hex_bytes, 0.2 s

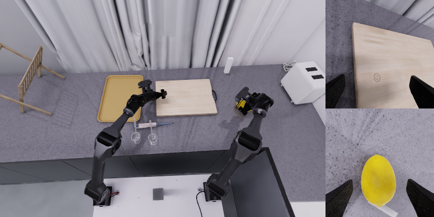R 488 882 559, 6 89 46, 71 -36 61, 87. L -40 880 639, 45 64 62, 87 -46 -15, 100. Camera 950, -1 86 52, 100 1 0

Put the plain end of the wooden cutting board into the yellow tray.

9877E87D680488897A4028027FA800806800805000
